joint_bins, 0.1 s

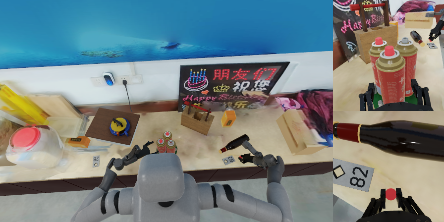R joints -47 64 29 -77 26 12 54, 288 -551 20, 42 28 -86, 56 -83 0, 20. L joints 14 46 18 -109 -33 -7 -37, 354 67 140, 44 -89 -10, -90 -44 -1, 72. Camera -85 -13 1249, 55 -1 -83, -5 -100 -2

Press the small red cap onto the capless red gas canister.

125 128 133 126 128 130 130 0 130 130 125 127 120 129 125 126
